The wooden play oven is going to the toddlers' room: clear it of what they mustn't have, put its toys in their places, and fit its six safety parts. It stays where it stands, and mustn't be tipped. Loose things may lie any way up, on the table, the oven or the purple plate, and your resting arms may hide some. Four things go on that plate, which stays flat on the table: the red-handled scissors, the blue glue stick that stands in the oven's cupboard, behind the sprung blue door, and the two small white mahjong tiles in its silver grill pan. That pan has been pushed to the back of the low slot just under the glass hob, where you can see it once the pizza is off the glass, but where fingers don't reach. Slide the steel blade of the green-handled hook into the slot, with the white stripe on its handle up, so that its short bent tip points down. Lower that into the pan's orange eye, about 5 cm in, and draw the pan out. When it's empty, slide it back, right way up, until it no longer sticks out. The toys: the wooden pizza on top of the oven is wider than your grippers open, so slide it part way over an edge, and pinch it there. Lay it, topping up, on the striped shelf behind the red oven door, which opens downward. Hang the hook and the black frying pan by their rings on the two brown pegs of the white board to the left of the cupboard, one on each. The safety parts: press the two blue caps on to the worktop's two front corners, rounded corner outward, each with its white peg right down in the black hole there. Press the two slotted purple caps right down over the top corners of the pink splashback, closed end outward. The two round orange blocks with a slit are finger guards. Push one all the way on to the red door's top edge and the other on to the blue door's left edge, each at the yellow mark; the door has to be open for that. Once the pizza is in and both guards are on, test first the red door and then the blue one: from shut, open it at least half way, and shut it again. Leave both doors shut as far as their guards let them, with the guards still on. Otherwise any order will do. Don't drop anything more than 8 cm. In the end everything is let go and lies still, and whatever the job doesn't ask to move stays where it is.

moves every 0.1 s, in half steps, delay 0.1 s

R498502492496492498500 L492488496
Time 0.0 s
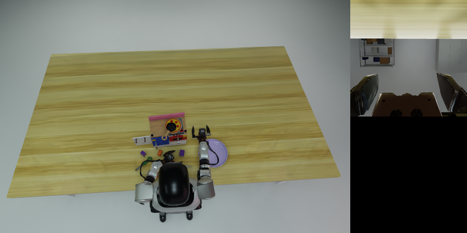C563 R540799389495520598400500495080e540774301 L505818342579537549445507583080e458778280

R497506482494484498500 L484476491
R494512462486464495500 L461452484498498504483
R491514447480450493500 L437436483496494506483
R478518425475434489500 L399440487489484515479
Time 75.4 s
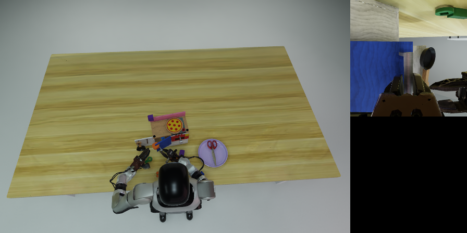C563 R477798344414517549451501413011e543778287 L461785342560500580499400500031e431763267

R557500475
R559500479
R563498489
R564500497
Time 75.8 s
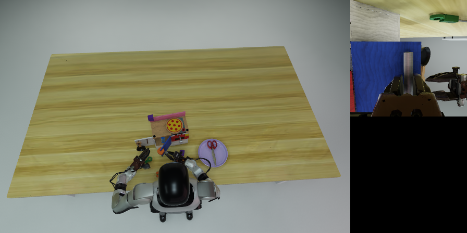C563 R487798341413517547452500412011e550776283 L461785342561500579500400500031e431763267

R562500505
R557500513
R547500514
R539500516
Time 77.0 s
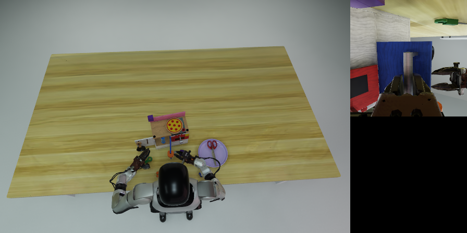C563 R497798342413517546454500411010e555774283 L461785341561500579500400500031e431763267

R506500506
R506500504
R504500504
hold
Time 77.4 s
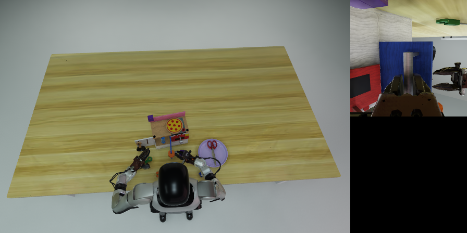C563 R498798342413517546453500412010e555774283 L461785341561500579500400500031e431763267

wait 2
L510496498494498496500
L520492495487494489500
L536484494477490479507
L546478496471486471507
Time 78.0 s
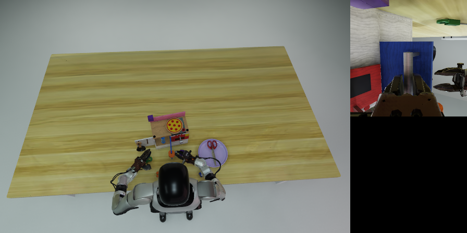C563 R498798342413517546453500412010e555774283 L464785340559504581495400509033e433764264

L546480502470484464510
L542486506472484463507
L534498510472484461500
L531508512472484461500
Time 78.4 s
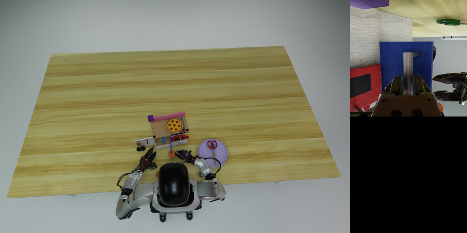C563 R498798342413517546453500412010e555774283 L471783341551507586473407524043e438767260

L527514515472482459500
L525516515472482459500
L523518517476482457500
L523518519476482457500
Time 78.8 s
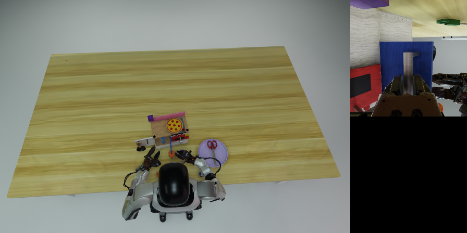C563 R498798342413517546453500412010e555774283 L473785344542510590449420532043e444771260

L523522521478482457500
L521524521478482457500
L521524521478480457500
L521524521480480457500
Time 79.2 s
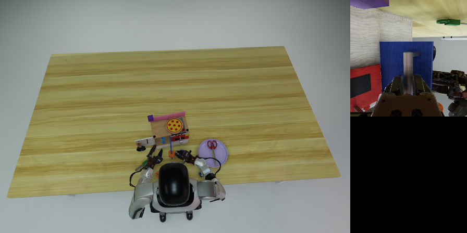C563 R498798342413517546453500412010e555774283 L475789348532512594427440532043e451774262

L523524523480480457500
L523524523482478457500
L523524523482478457500
L521524523482478457500
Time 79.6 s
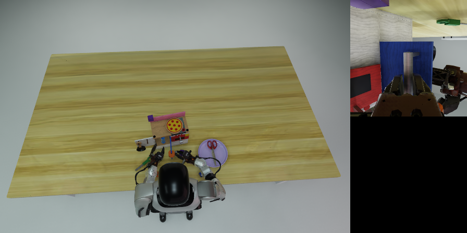C563 R498798342413517546453500412010e555774283 L476794353521516597410463525043e458777264

Re500500500 L519514515489488471500e525506515
Re500500500 L516506507495496486500e504502510
L519506511495494482500
Re500500500 L524502509495496482500e509502512
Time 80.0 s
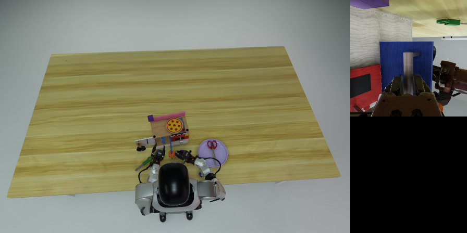C563 R498798342413517546453500412010e555774283 L475797355514519597405476519043e462778266

Re500500500 L524500507497498486500e502502510
L523504511495494482500
Re500500500 L525500511497496482500e507502514
Re500500500 L524500505497498486500e502502510
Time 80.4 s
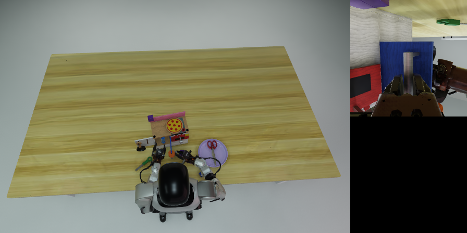C563 R498798342413517546453500412010e555774283 L477799357510521597402487513043e462778268

L522502507497498486500
Re500500500 L526500507497498486500e503502512
L525502513495494478500
Re500500500 L524500507497498484500e505502512
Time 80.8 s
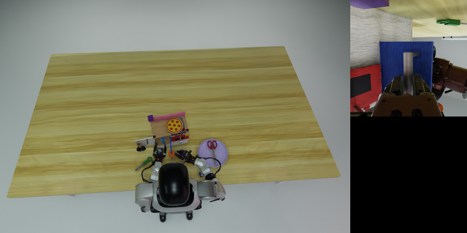C563 R498798342413517546453500412010e555774283 L476800358507524597401492509043e463778270

L524500507497496484500
Re500500500 L524496505500500492500e502500508
L524496507498500490500
L524494505500504492500
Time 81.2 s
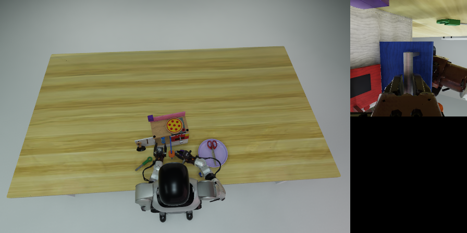C563 R498798342413517546453500412010e555774283 L476801359504526597400498505043e463779271

L524492503500504492500
L522492503502504496500
L522490503502504498500
L522488503504506498500
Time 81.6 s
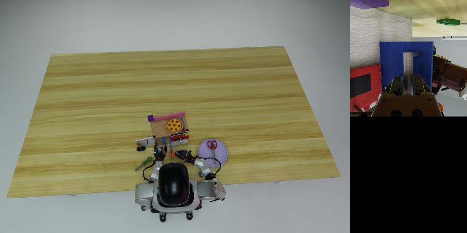C563 R498798342413517546453500412010e555774283 L476802359504527596400500504043e463779271

L522488503504506496500
L520488503504504498500
L512490503
L506494500
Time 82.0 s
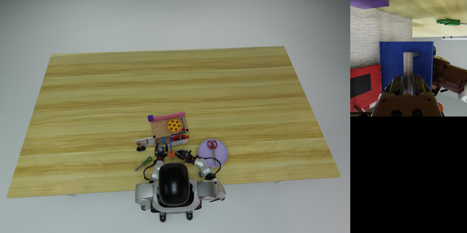C563 R498798342413517546453500412010e555774283 L479801359506525597400501506043e463779272

hold
hold
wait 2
L501506516
L500510532
